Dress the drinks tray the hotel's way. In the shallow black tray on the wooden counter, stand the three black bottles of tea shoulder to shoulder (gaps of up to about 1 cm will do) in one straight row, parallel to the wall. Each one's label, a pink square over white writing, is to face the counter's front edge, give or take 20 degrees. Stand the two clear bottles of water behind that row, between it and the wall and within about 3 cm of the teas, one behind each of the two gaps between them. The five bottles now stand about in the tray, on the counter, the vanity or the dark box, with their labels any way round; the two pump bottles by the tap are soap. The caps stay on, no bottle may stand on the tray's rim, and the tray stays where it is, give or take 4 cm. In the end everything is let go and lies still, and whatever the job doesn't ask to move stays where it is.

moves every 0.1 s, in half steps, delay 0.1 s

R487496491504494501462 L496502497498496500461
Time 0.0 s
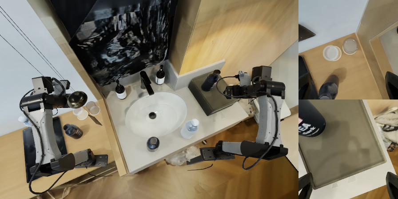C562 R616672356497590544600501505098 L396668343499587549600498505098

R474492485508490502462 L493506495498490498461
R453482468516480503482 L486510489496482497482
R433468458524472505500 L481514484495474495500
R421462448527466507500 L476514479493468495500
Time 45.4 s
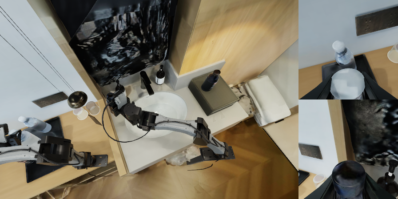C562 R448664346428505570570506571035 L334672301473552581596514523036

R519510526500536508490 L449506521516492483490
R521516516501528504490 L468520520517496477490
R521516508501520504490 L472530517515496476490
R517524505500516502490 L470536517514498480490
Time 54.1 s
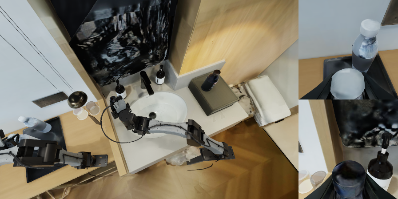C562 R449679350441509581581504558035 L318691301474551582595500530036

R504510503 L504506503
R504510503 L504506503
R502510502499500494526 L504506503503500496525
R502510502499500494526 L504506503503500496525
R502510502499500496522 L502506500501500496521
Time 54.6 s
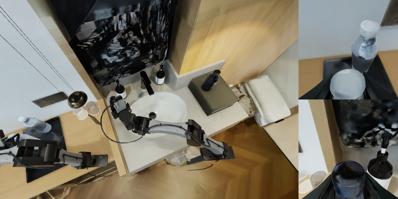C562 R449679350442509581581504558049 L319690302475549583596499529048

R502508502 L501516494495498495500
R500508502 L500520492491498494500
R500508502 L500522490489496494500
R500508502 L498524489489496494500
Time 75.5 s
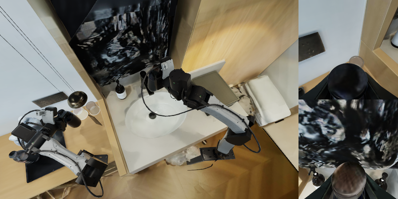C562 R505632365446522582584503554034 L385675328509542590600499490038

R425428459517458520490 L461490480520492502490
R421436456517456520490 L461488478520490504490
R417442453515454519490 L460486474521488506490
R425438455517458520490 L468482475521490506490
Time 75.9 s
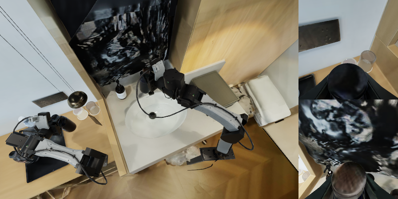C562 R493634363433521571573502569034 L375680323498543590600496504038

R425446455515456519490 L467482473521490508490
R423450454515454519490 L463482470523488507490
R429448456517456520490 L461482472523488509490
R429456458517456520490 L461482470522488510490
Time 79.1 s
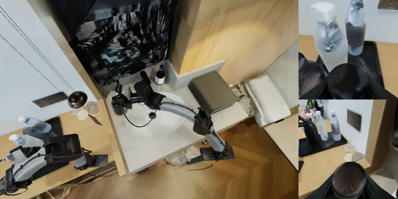C562 R450680348403524501501501600034 L340700285453544576585500553038

R495502505 L495468505516500511490
R495502505 L495468505516500511490
R493502505 L497466506516500511490
R493502505 L497466506516500511490
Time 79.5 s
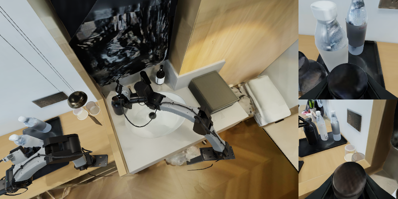C562 R450680348403524501501501600034 L340700285452544576585500553038

R493502505 L497466506516502511490
R495502505 L497466506516502511490
R495502505 L495466505516502511490
R495502505 L495466505516500511490
R493502505 L495464505516502513490
R493502505 L497464506516502513490
R495502505 L497464506516502513490
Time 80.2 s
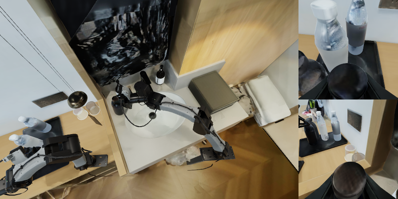C562 R450680349403524500500501600034 L340701285452544576584499554038

R495502505 L497464506516500513490
R495502505 L497464506516500513490
R495502505 L495468507516502511490
R495502505 L488478512514502511490
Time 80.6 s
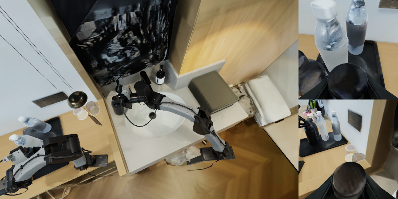C562 R450680349403524500500502600034 L340701285452544576584499554038

R495502503 L479490516514502513490
R495502503 L476502520517500509490
R495502503 L484506528520502502490
R495502503 L489498524520502500490
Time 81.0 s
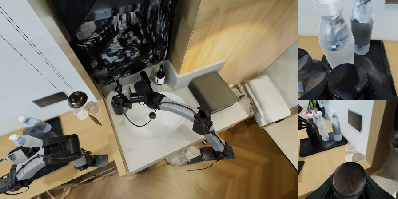C562 R450680349403524499500502600034 L336703285449543575584504554038

R497502504 L499496518516504499490
R497502504 L504496513515504499490
R497502504 L504496511513504498490
R497502504 L504496511512504500490
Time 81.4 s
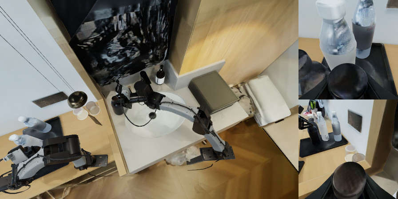C562 R450680349403523499500501600034 L334703286449541576583503555038

R497502504 L504496511512504500490
R497502504 L504496511512504500490
R497502504 L504496511512504500490
R498502502 L504496511512504500490
L504496511512504500490
R498502502 L504496511512504500490
R498502502 L504496511510504500490
R498502502 L504496509508502500490
R498502502 L505496507506502499490
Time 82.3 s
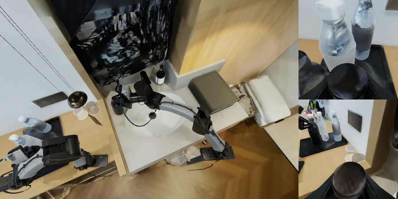C562 R449680349403523499500501600034 L334703287449538577584502555038

R498502502 L505496507506502499490
L505496507
L505496507
L505496507
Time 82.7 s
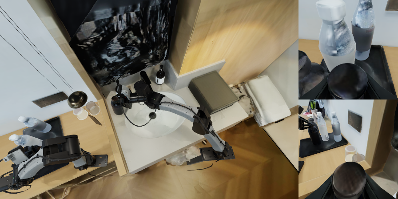C562 R449680349403523499500501600034 L334703287449538577584502555038

L505496507
L505496507
L503496507
L503496505
L502496502
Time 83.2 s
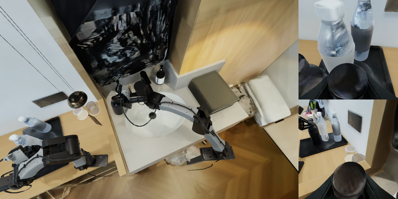C562 R449680349403523499500501600034 L335703287449537578584501554038

L502496502
L502496502
L502496502
L502496502
L502496502
L500496502
L500496500
L500496500
L500496500
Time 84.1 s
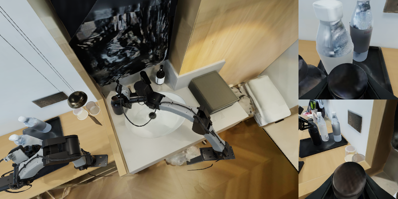C562 R449680349403523499500501600034 L335704288450537578584500554038

L500496500
R500502500502500500527 L498496500500500502522
R500502500502500500527 L498496500500500502522
R500502500500500500522 L500496500500500502519
R503502496 L497500493
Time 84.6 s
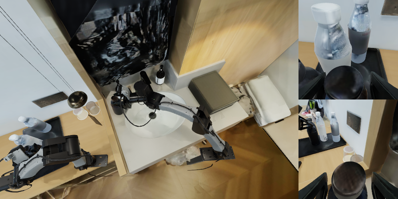C562 R449680350403522501500498600060 L335703289451535580585499553059

R503500494494498499500 L496504491494498501500
R503498493494498499500 L496504491494498501500
R503498493492498498500 L496504491492496500500
R503498493492498498500 L494506489492496500500
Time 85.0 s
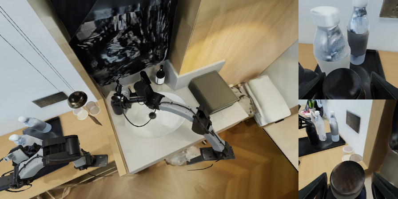C562 R449680350403522501501497600060 L335702289451534580585498553059

R509492494492498498500 L497504483492496500500
R516486493492498498500 L501500476490496500500
R530476494492498498500 L505490464487498502500
R542466494492498498500 L503478452484498507500
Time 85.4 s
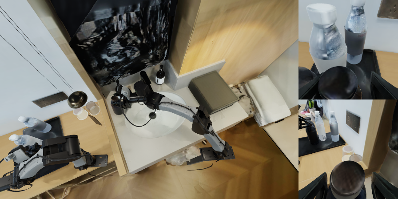C562 R449681350403523501501497600060 L337702289453534581585493552059

R560454495492498498500 L509466455481504515500
R573428494493498503500 L515454464478508520500
R575422490495498505500 L524452494473520525500
R572428486495496505500 L531458520468526526500
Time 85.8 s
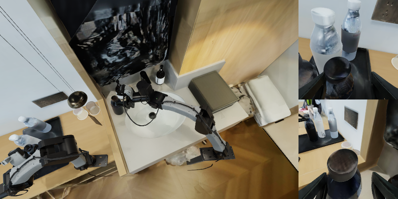C562 R454680352403525503503498600060 L342697286456536582585488551059

R563442480495494505500 L533466531467528524500
R561458479493492503500 L539474542463530521500
R565468482493492503500 L542482545462530517500
R562468484493494503500 L543490543463528513500
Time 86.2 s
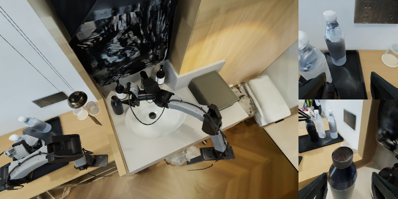C562 R462677352403525503503498600060 L349691294466539585593498538059

R565466482495494505500 L545488539465526512500
R565464478495494505500 L547488540466526510500
R563464478495492505500 L543490533468524508500
R565466478495492505500 L545486531468524508500
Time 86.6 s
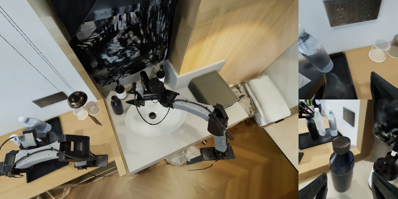C562 R469677352403526504503498600060 L358688305480547586598506520059

R567470479495492505500 L549486532468524506500
R564472476493494505500 L542486526470520508500
R564472476493494505500 L544486525470522508500
R566474474493494505500 L548486524470524508500
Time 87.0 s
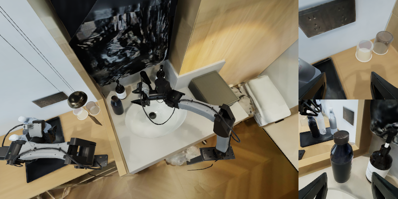C562 R476677352403525504503498600060 L367685313494554584600509501059

R562476475493492505500 L541488518472520509500
R560476477495492505500 L544486517471520511500
R558478475495492505500 L549486520471522511500
R550480473493492503500 L540488516475518513500
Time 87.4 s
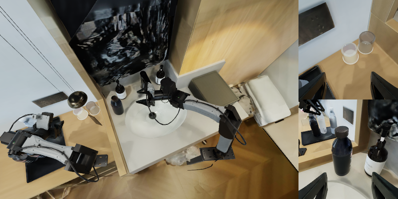C562 R483678353403525504503498600060 L378682320509560579598509482059

R546478472493494503500 L540488514475516513500
R542478474493494503500 L546486515475518513500
R540480473493494503500 L537486511477516514500
R535478476495494505500 L536486513477516516500
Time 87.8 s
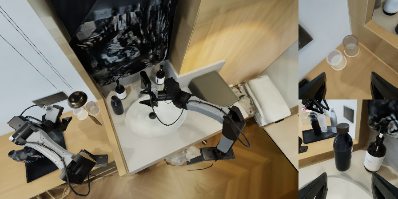C562 R487678352403525503503498600060 L389679326521566572593509464059

R531480476493494505500 L542486516477518516500
R529480475493494505500 L532490514479514516500
R527480477493494503500 L532490514479512516500
R525478476493494503500 L537492519479516516500
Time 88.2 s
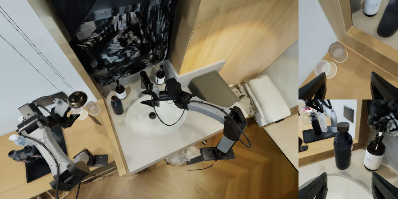C562 R489678352403524503503498600060 L401676330531571563585509448059

R523476476493494503500 L531492518480514517500
R523476476493494503500 L533492521482514517500
R523476478493494503500 L538492524484514519500
R523476478493494503500 L538488524488514520500
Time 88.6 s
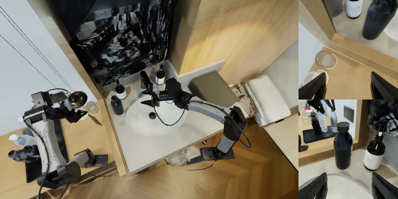C562 R489678352403524503503498600060 L412675334541577550575504434059

R523476478493494503500 L538488524488514520500
R523476478493494503500 L539490528488514520500
R523476478493494503500 L545492531490516520500
R518480479493496503500 L547492532492514521500
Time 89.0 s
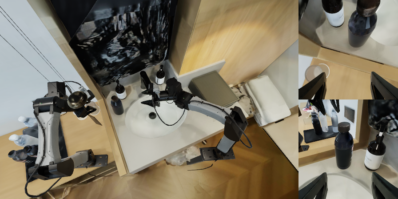C562 R490677351403524502502498600060 L425674338546581537563500422059

R511490486493498503500 L549492532494514521500
R505504493494498499500 L548492534496514522500
R501512496492500498500 L523496527500506520500
R500510498494500499500 L517496528500504520500
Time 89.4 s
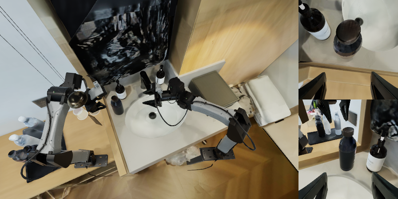C562 R492674349403522501500498600060 L438673342548584525550497414059

R500510498494500499500 L515494527502504519500
R500508498 L520494532503506517500
R500508500 L511498529503504517500
R500508500 L505496527505502517500
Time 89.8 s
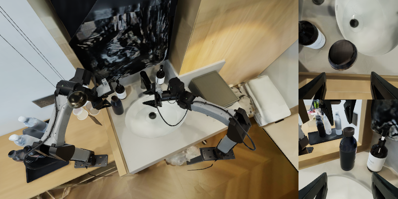C562 R492674349403522500500498600060 L446673345548586519544495410059

R500508500 L501496525507500516500
R500508500 L497496524507500516500
R500508500 L493498523505500515500
R500508500 L491498523505500515500
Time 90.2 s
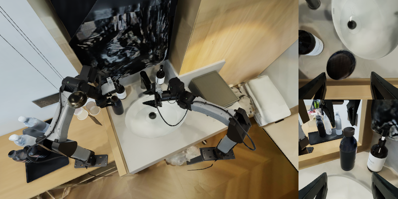C562 R492674349403522500500498600060 L450672346548586516541495409059

R502508500 L491498523508500514500
R500506500 L491498523508500514500
L490496522508498514500
L484498519508498514500
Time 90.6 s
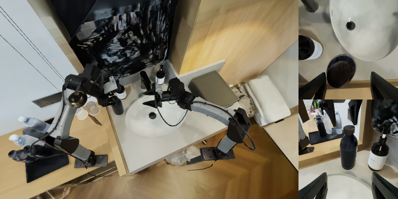C562 R492675349403523500500500600060 L452672347548587514538494408059

L480500517509496514500
L479498516509496514500
L479498516509496514500
L477498516508496514500
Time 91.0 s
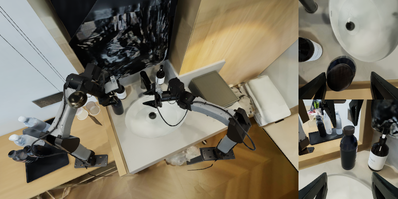C562 R492675349403523500500500600060 L453672347548587514538494408059

L477498516509496514500
L476498518509496514500
L476500518509496514500
L478498518509496514500
L478500518508496514500
L479498516509496514500
L477500516509496514500
L477500516508496514500
L480512519508498514500
L484538521509508514500
L490566520508514514500
L488566512508518514500
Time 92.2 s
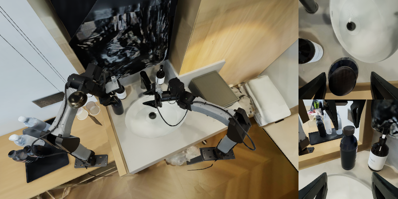C562 R492675349403523500500500600060 L454676349547587513537494407059

L485536505510514512500
L482510507511508508500
L480500508511504508500
L480496510511502508500
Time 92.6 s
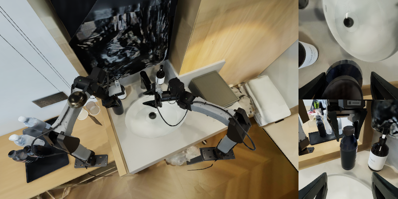C562 R492675349403523500500500600060 L454682349547588509531494405059

L480496510511502508500
L480496510511500508500
L480496510511500508500
L480496510511500508500
L480496510511500508500
L480496510511500508500
L480496510511500508500
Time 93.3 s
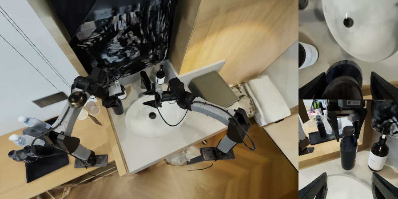C562 R492675349403523500500500600060 L455682349547588509530494405059

L480496508509500508500
L483498505507500507500
L487498506505498505500
L489500506503498505500
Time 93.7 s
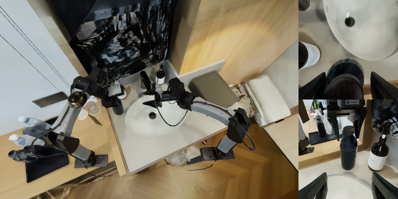C562 R492675349403523500500500600060 L454682349546588511529497404059

L489500506503498505500
L489500506503498505500
L489500506503498505500
L489498504
L489498504
L491498504
L491498504
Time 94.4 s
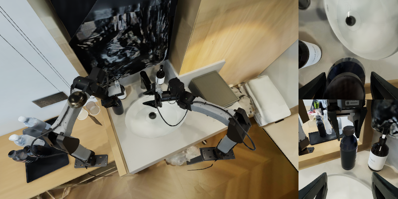C562 R492675349403523500500500600060 L453682349545589512528498404059

L493498503
L493498503
L493498503
L493498503
L493498503
L493498503
L495498503
L496498501
hold
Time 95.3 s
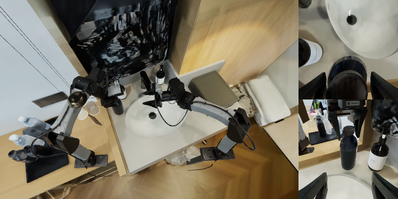C562 R492675349403523500500500600060 L453682350544589512529499404059

hold
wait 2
L504490501503500496460
L506480501507502493460
L506482501505502495460
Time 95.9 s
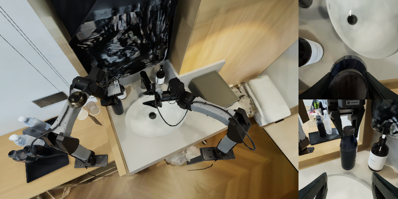C562 R492675349403523500500500600060 L452682350544589513529500404043

L506484501505502495460
L506486501503500494460
L506488501503500494461
L508490502501500496462
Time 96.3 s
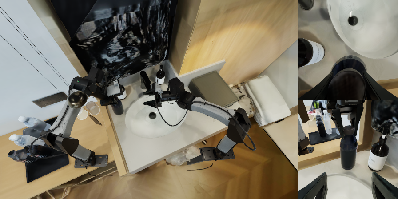C562 R492675349403523500500500600060 L452681350544588515529501404038

L508492502501500496463
L507492503501500496464
L508492502501500496464
L507492503
L508492502
L506492501
L506492501
L508492502
L506492503
L505468505505500495490
L504444509511500496490
L491416504514488492490
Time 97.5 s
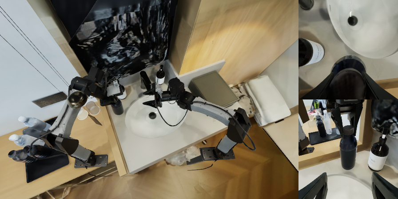C562 R492675349403523500500500600060 L452680349544589514529501404036

L480396500515478487490
L467410490510466482490
L459424480506458479490
L458438475502452478490
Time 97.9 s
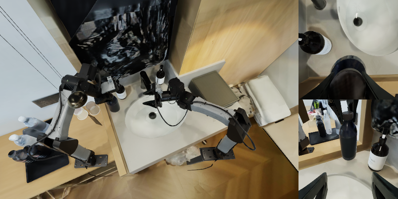C562 R492675349403523500500500600060 L446670349543587523539504408036

L457450469498450477490
L459462472496448479490
L458466475496448479490
L459466478498448481490
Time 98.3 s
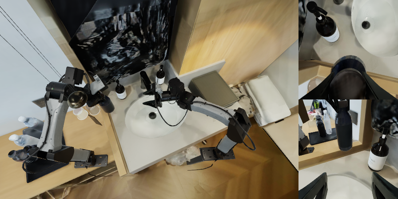C562 R492675349403523500500500600060 L437665345541585534562501421036

L463468479500452482490
L475472483499462484490
L480476488501468486490
L483480491500472488490
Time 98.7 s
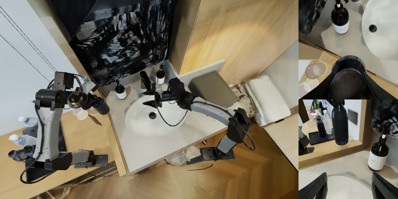C562 R492675349403523500500500600060 L430662342536583542578497438036

L483484491500476490490
L487482491502480492490
L490484490502482492490
L492484490502482492490
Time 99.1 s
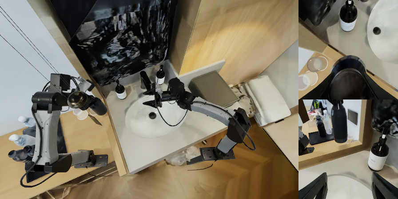C562 R492675349403523500500500600060 L427662341533583545585495447036

L492484490502484492490
L493484493502486492490
L495486495501488494490
L499486496503492494490
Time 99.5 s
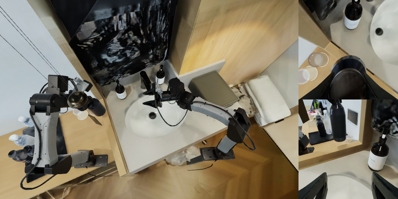C562 R492675349403523500500500600060 L424661339530584546588494453036

L503484496503494494490
L505484497505496493490
L507484497505496493490
L507484497505498493490
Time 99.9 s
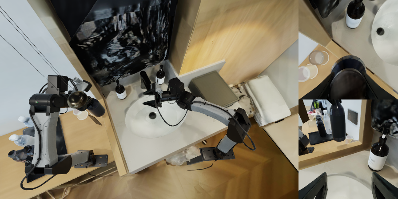C562 R492675349403523500500500600060 L424662339529584546589494455036

L506484499505498493490
L506484501505498493490
L508484502505498493490
L508484500505498495490
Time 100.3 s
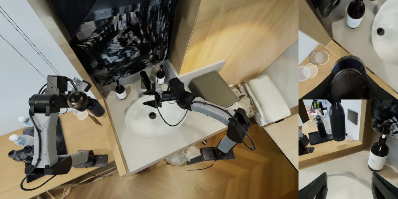C562 R492675349403523500500500600060 L423662339528584546589494456036

L508484500505498495490
L508484500505498493490
L508484500505498493490
L510484500505500493490
L503484496503494493490
L493484495503486494490
L478484488501474494490
